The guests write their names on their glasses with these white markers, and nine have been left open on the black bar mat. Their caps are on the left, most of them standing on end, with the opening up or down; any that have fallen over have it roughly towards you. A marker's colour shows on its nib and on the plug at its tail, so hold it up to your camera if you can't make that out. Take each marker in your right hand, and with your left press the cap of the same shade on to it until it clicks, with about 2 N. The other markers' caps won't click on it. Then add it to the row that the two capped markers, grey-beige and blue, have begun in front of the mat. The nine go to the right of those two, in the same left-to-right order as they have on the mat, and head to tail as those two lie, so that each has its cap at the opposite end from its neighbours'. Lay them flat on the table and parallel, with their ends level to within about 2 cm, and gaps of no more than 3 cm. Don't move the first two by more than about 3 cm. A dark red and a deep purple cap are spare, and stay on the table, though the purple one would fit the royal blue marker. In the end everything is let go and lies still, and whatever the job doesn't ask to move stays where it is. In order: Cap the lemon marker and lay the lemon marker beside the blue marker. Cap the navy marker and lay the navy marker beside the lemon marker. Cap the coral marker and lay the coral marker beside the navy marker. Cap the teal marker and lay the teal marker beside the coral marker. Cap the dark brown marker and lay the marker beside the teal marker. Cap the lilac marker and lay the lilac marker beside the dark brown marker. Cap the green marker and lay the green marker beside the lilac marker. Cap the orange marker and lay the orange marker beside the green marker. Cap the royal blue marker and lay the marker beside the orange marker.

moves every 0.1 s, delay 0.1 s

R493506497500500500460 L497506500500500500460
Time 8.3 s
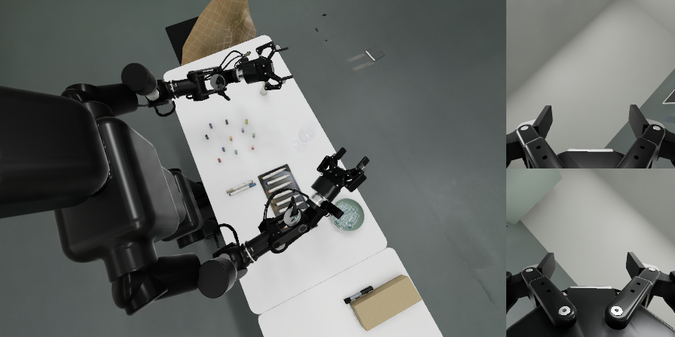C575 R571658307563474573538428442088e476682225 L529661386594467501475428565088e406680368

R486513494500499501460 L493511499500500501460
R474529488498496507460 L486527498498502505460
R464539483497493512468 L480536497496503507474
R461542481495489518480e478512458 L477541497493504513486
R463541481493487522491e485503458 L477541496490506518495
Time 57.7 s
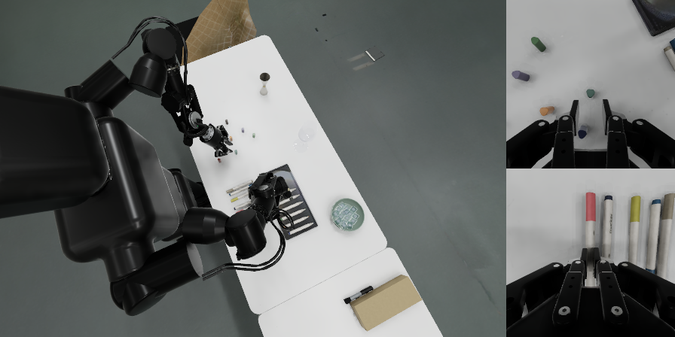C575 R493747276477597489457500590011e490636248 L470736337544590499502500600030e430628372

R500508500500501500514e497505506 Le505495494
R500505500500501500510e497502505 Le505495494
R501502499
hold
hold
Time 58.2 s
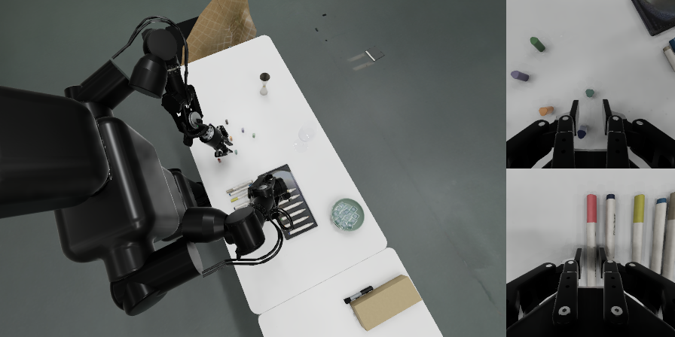C575 R493749275476597489458500591024e490637250 L470736336544590499502501600030e431627371

R503493502
R505486503
R514481506504500491500
R522480509507501483500
R523482511510502476500
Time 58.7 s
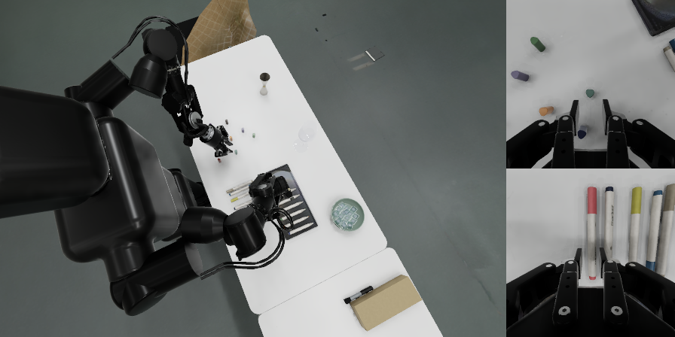C575 R498743277488599494459500591024e490631249 L470736336544590499502501600030e431627371

R524487511512502471500
R519490509512501472500
R519492508512501473500
R513495507508500483500
R508497505503500493500
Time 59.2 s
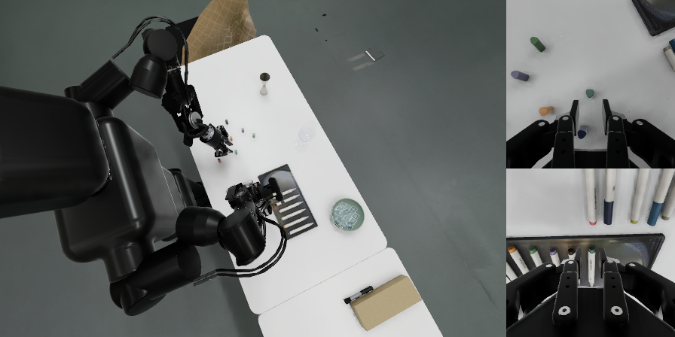C575 R509738283534593514462500592024e489621247 L470736336544590499502501600030e431627371

R506498504501500497500
R503500502
hold
hold
hold
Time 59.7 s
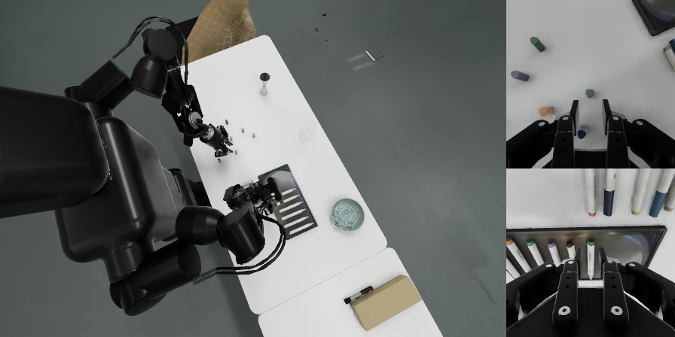C575 R511738284537592515462500592024e489621248 L470736336544590499502501600030e431627371

hold
hold
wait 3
R508501503500500502500 L506502500
R515502506499500504500 L512503500
R527505511495501512500 L512514499
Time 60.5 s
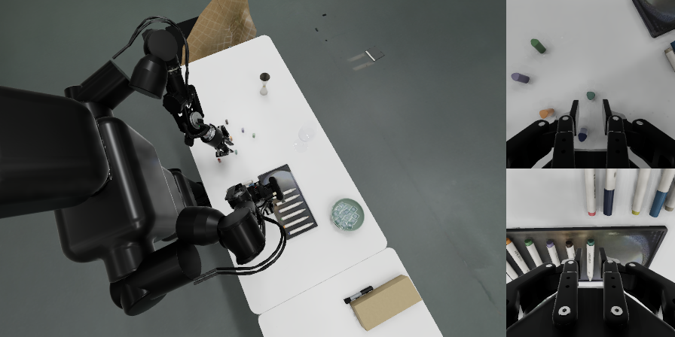C575 R514738285534593514461500592024e489624248 L473736337544590499501500600030e432628370

R534509514492501520500 L510525499
R533513514495501515500 L504526499
R524519509496501511500e499549509 L500521500
R509520504498501505500 L499515500
R501518502 L499511500
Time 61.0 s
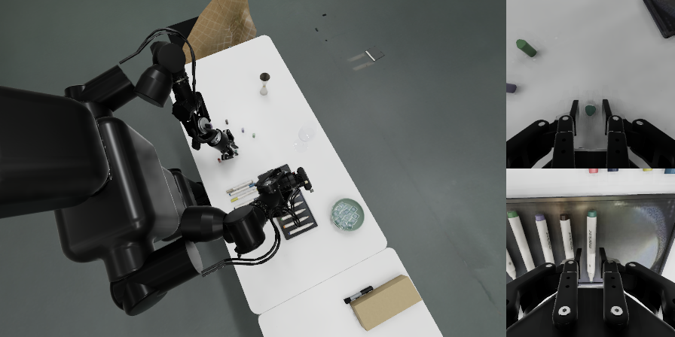C575 R526745289513599505463500593024e489637251 L475747337544590499501501600030e435635368

R497512501 L499507500
R499508500 L499505499
R499504499500499501483 L499503499500500500477
R498502500500499501483 L499502500500500500477
R499500500500500500491 L499501500500500500486
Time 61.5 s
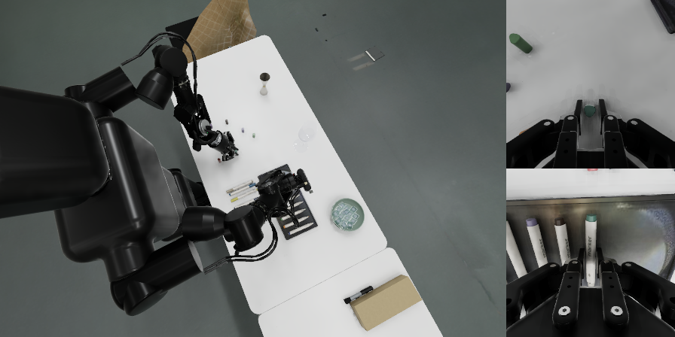C575 R526748289512599505462500593011e489642251 L475749336544590499501501600012e435638367

hold
hold
hold
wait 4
R500491500 L499493500
R500481500 L499486500
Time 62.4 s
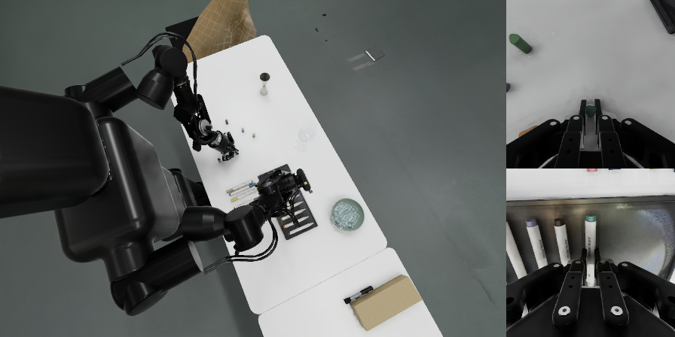C575 R525748289512599505462500593011e489641251 L475748336544590499501501600012e435637368

R505471509505491495500 L508471501498499498490
R508466518511482491500 L516459502497498497490
R508473520514475487500 L528458503491496492490
R508482520515471484500e508484474 L535463502485494488490e473493527
R504491519514470482500e508496476 L536470506482492487490e469506529
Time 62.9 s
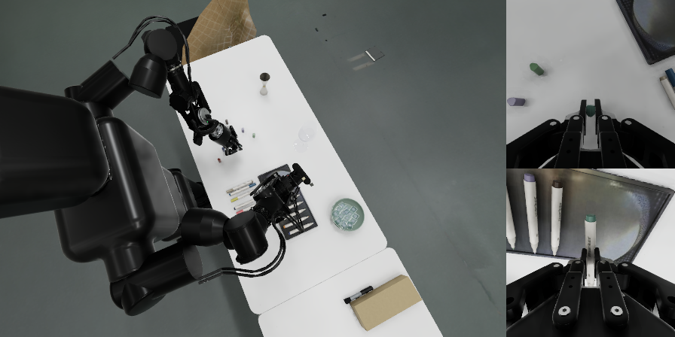C575 R528735297524593529431496572011e491629245 L484731337552585490497513599012e429629374

R504494520515472480500 L536474507480491488490
R503498518513473477500 L536476508479491489490
R503500518512475475500 L538477508479492489490
R502501518510477473500 L538478508479493489490e482527512
R501502519509478472500 L538478508478494490490e484532509
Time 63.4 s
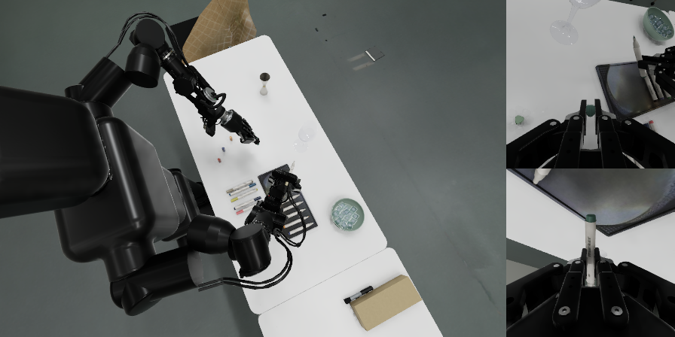C575 R532732307537569562408517535011e493632240 L501720339569566471492547588012e419633382

R501501522509480470500e497538505 L538481507479495492490
R502501522509482468500e495545503 L540482506482496493490
R501500521508489476500 L535488499489498496490
R499500522505493483500 L529495496495498498490e509524489
R496494522503495491500 L519501491e504525491
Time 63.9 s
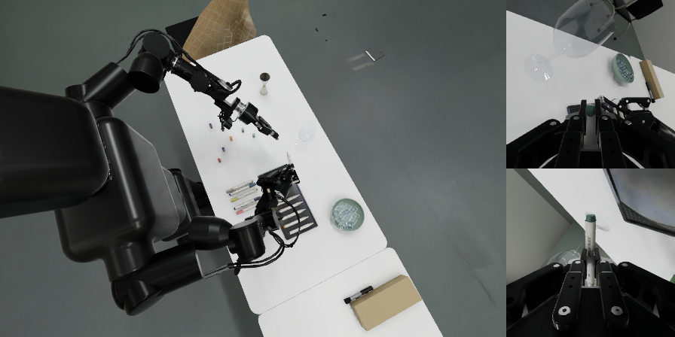C575 R534730320543535583422562514011e491649244 L521712340578548459494571570012e419646381

R493493516501498498500e502501496 L511506493
R496494509e504498492 L504505495
R502496501 L502500498
L501498500
L501498500
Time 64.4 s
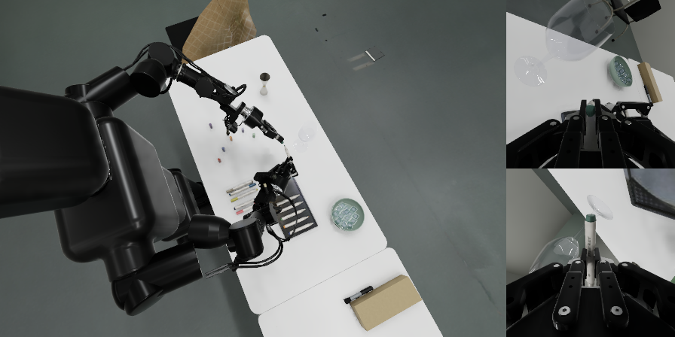C575 R532728324542534584423563513011e490651245 L523714338578547459493572569012e421652378

L501498500
L501498500
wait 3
L502501498
L504504495501500500490
L504505494
L503505496e499512496
L502503497e496512498
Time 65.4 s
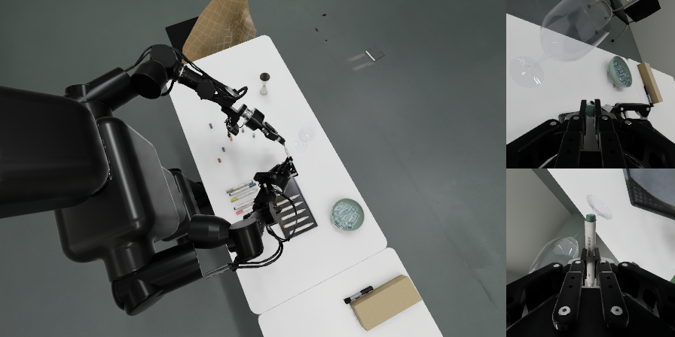C575 R532728324542534584423563513011e490651245 L525715336578547459494571570012e422653377

L501500496
L500499497
L500500497
L500502497
L501504496
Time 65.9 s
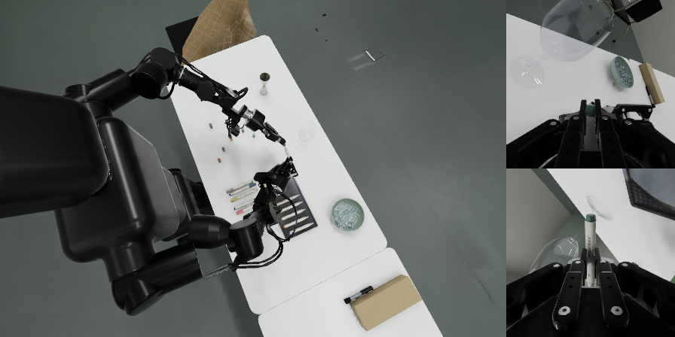C575 R532728324542534584423563513011e490651245 L525715335578547460493571570012e421655377

L501503497e498509497
L500502499e498507499
hold
hold
hold
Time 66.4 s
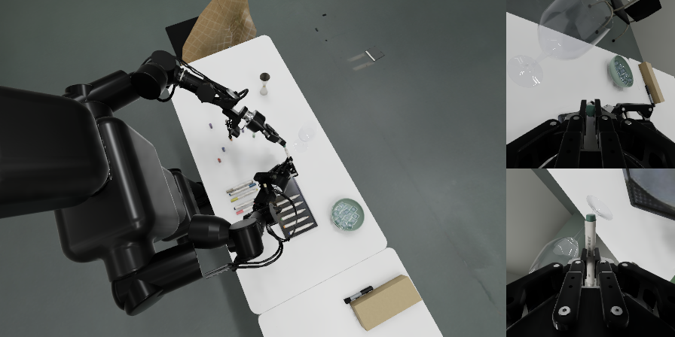C575 R532728324542534584423563513011e490651245 L525716334578547459493572570012e421658375

L503504497
L505507495
L506509493
L506510492
L503506494
L501503497
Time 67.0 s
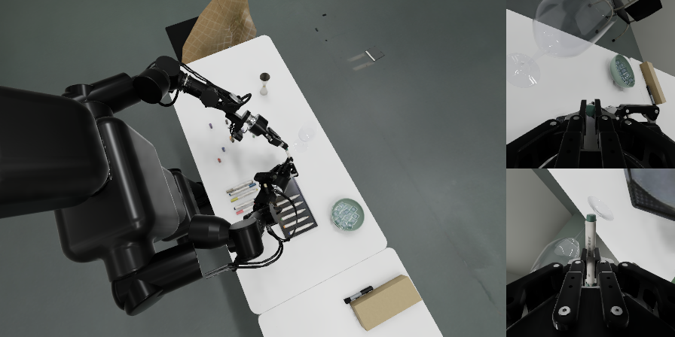C575 R533728323543534584424563513011e490651244 L528719332578547459493572569012e423659373

R498500501 L499501500
R498500501 L499499501
R498500501
hold
hold
